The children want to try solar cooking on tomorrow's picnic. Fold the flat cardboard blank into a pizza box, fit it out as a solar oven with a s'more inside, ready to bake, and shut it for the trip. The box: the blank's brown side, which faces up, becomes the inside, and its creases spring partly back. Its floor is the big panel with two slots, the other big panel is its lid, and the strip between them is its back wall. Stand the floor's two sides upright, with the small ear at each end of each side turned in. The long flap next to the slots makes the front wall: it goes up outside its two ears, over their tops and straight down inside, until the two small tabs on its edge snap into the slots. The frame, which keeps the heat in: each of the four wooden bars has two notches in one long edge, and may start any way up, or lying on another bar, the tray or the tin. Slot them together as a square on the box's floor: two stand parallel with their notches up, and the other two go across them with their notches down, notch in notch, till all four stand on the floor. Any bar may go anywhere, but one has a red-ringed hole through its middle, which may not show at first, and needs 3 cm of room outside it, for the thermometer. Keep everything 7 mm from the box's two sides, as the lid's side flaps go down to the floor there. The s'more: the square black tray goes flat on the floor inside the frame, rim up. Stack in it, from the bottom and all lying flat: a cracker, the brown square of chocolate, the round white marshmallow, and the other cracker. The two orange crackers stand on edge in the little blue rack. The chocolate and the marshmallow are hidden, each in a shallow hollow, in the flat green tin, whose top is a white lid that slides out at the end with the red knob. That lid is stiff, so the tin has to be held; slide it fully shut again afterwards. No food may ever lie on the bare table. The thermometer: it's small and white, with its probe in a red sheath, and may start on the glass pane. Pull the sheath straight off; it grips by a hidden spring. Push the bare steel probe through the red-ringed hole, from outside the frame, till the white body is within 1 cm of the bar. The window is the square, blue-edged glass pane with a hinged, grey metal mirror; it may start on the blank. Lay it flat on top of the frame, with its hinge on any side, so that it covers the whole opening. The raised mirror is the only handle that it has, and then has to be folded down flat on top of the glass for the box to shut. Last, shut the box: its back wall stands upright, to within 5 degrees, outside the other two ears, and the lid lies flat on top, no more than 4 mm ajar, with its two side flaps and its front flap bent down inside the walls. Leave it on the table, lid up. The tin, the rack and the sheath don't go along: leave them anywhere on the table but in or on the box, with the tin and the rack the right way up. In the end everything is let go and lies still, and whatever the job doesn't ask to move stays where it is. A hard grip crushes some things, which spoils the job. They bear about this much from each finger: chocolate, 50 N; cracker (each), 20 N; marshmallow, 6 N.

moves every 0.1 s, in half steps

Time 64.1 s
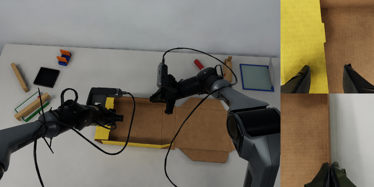C563 R508696345429570505508501600003 L471691327525591533597479485034

L469544462481480541490
L465548462483486543490
L463546462484492537494
L461550460484496529500
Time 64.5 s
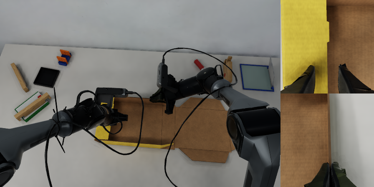C563 R508696345429570505508501600003 L471692327511594533599492491024

L459554461483496521500
L459554463483496519500
L457556461483496517495
L455560461483496517495
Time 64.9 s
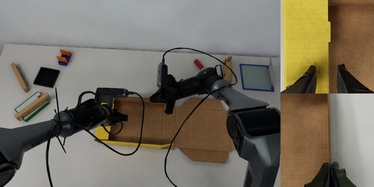C563 R508696345429570505508501600003 L471692327509594534599493492022

L457558461483496517500
L459558461483496517500
L459556463483498515500
L459556461483498515500
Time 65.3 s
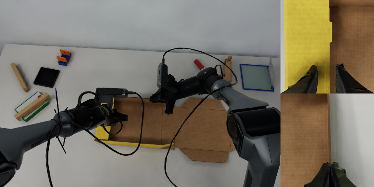C563 R508696345429570505508501600003 L471692327509594534599493492020

L459558461483498517500
L461556462483498515500
L461556462483498515500
L459556463483498515500
L459556463483498515500
L461556462483498515500
L461556462483498515481
L461556462483498515481
L465556460483500515494
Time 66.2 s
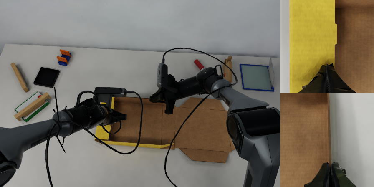C563 R508696345429570505508501600003 L470692328509594534600493493000

L467556456483500517500
L467556456483500517500
L467556456483500515500
L467556456483500515500
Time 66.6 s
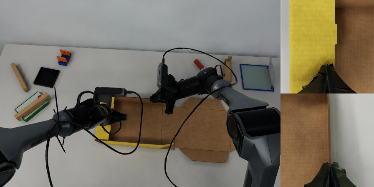C563 R508696345429570505508501600003 L470692328508594534600493493000

L467556456483500515500
L467556456483500515500
L467556458483500515500
L467556458483500515500
L467556458483500515500
L467556458483500515500
L467556458483500515500
L475542460487500513515
L481530461491500509515
L488518463494500504525
L484508467496498504516
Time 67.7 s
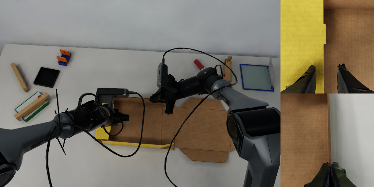C563 R508696345429570505508501600003 L473692327512593536599490492026

L475468456495498508508
L469430448493496511500
L464408442495504510506
L464402442495512510506
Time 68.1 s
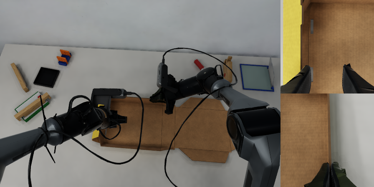C563 R508696345429570505508501600003 L471681321511593536599491492034

L460438444497528510516
L456474447497538510513
L452504447497544512519
L448520447495546512513
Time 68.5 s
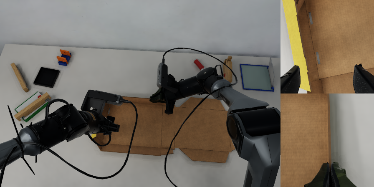C563 R508696345429570505508501600003 L467674315517593533596493472057

L451522449497546510519
L455520451499548508513
L465516462496532506506
L468514464496530506513
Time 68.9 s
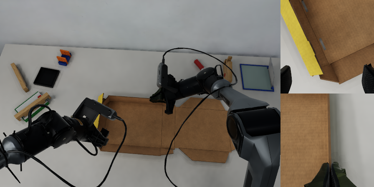C563 R508696345429570505508501600003 L463676310522593529587495450076

L468514466496526506513
L466516464496528506506
L472514470496520504500
L476514472496518504513
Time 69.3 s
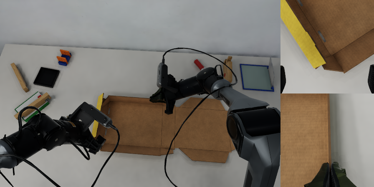C563 R508696345429570505508501600003 L461677307525593527579496439088

L478514471496516504513
L476514470496518504507
L474514470494518506500
L474514470494518506500
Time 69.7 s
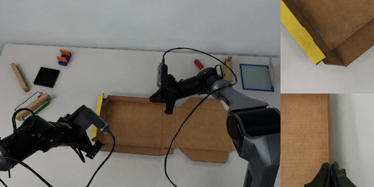C563 R508696345429570505508501600003 L459677306527593525574497433098

L476514472494514504500
L480514471492510505500
L482514473492506505500
L484512475492502505500
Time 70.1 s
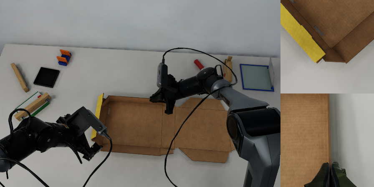C563 R508696345429570505508501600003 L459677305528593525570497429098

L484512477492500505500
L484512477492500505500
L487510481492500505500
L491506487
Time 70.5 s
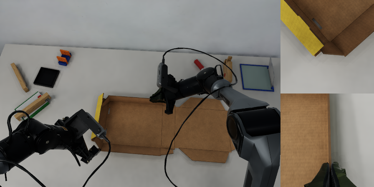C563 R508696345429570505508501600003 L457678303527594522570497429098

L495502492
hold
hold
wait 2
L500524502
